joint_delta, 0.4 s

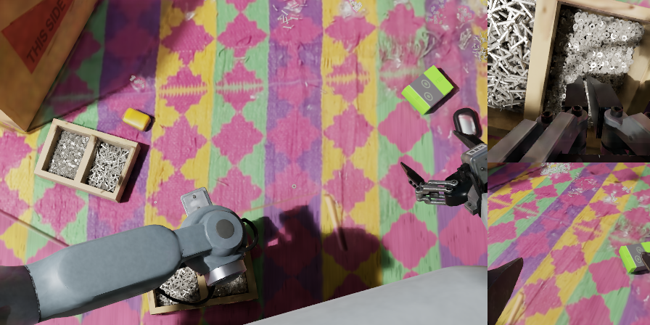R joints -122 50 43 115 32 -1 -7, 302 -333 231, 80 21 -57, 26 -97 1, 101. L joints 22 -64 72 -92 -129 -2 -64, 237 35 33, 0 0 -100, 13 -99 0, 5. Camera 107 27 1183, 25 -7 -96, -27 -96 0

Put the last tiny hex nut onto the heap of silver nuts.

L486520487464484492476507
